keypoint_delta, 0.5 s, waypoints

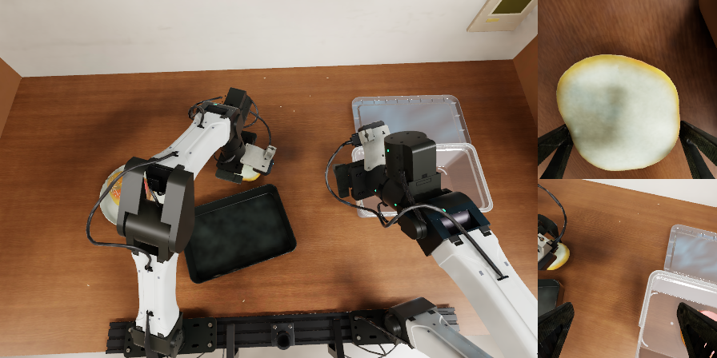R 179 579 264, -21 71 67, 95 0 30, 91. L -80 762 343, 10 99 3, -29 5 -96, 92. Camera 789, -1 93 37, 100 1 0

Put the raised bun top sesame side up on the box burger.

R501500501493499498502502500 L500498501503501510498500495
